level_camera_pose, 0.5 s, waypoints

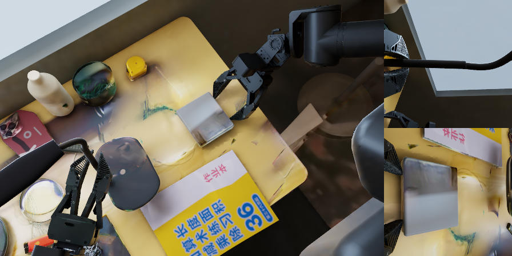R 82 948 366, -55 75 -37, -56 1 83, 71. L -187 693 169, 19 2 98, 98 7 -19, 15. Camera 954, 0 95 31, 100 0 0
R520737341445575463444501583071 L453673292519502598598507481015

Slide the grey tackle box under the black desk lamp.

R503737330444575464446500584071 L453673292519502598598507481000
